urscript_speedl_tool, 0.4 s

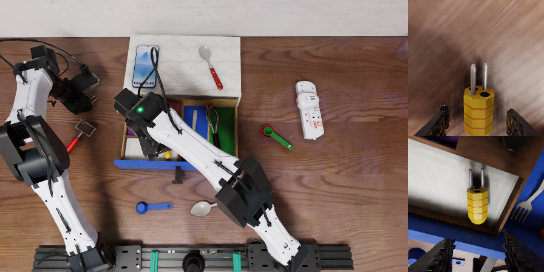R -108 750 222, 0 100 0, 94 0 33, 38. L -398 842 402, 11 99 12, 71 0 -70, 44. Camera 866, 1 95 32, 100 -1 0

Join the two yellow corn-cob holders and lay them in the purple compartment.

speedl(in_tool([0.000, 0.000, 0.000, 0.00, 0.00, 0.00]), a=5) # right
rq_move(152) # right
speedl(in_tool([0.000, 0.000, 0.000, 0.01, 0.00, 0.00]), a=5) # left
rq_move(136) # left
